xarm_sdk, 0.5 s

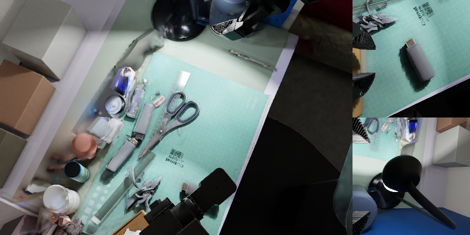R 272 -243 200, 57 4 -82, 12 -99 4, 105. L 199 176 49, 3 0 -100, -89 46 -2, 39. Camera 197 142 878, 9 -21 -97, -91 -40 0
right.set_servo_cartesian([271.9, -243.4, 200.5, 177.5, -34.9, 8.4])
right.set_gripper_position(850)
left.set_servo_cartesian([199.0, 176.1, 48.6, -178.8, 0.9, -117.4])
left.set_gripper_position(319)

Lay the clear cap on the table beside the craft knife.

left.set_servo_cartesian([193.8, 160.3, 56.1, -178.0, -0.4, -116.9])
left.set_gripper_position(291)
